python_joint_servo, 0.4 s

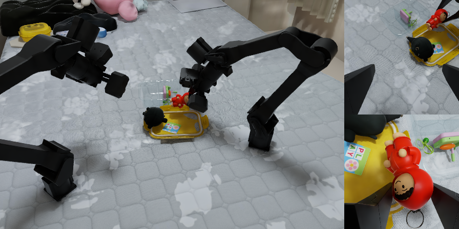R joints -17 66 35 -29 -3 -33, 217 -144 76, 38 33 -86, 89 -39 24, 41. L joints 6 48 53 -52 -1 0, 164 126 216, 45 -50 -74, -75 -67 -1, 86. Camera -574 164 680, 75 -23 -62, -29 -96 0
right.servo_j([-0.289, 1.158, 0.610, -0.500, -0.048, -0.584])
right.gripper.move(0.041)
left.servo_j([0.098, 0.844, 0.924, -0.910, -0.018, -0.003])
left.gripper.move(0.086)

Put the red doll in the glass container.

right.servo_j([-0.181, 1.315, 0.934, -0.788, 0.182, -0.034])
right.gripper.move(0.036)
